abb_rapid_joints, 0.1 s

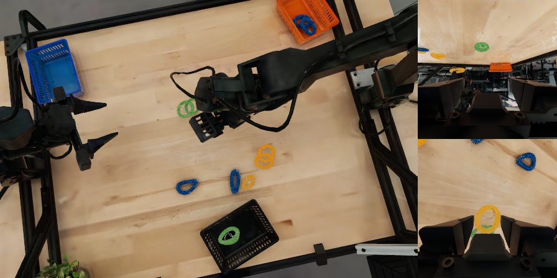R joints -1 106 74 -34 -6 70, -6 -30 88, -9 40 -91, -32 85 41, 40. L joints 14 29 10 -9 0 0, 52 215 121, 19 -87 -46, 98 22 0, 68. Camera -130 9 714, 15 -2 -99, -20 -98 -1
T_ROB_R: MoveAbsJ [-1.5,105.6,74.3,-34.1,-6.4,70.3], vmax, fine, tool0;
T_ROB_R: g_MoveTo 40.1;
T_ROB_L: MoveAbsJ [14.3,28.6,10.3,-9.4,-0.5,0.5], vmax, fine, tool0;
T_ROB_L: g_MoveTo 67.8;

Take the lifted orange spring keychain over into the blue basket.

T_ROB_R: MoveAbsJ [-5.1,105.5,71.9,-24.0,-9.3,70.7], vmax, fine, tool0;
T_ROB_R: g_MoveTo 0.0;
T_ROB_L: MoveAbsJ [14.2,32.7,10.0,-4.5,-0.4,0.7], vmax, fine, tool0;
T_ROB_L: g_MoveTo 68.8;
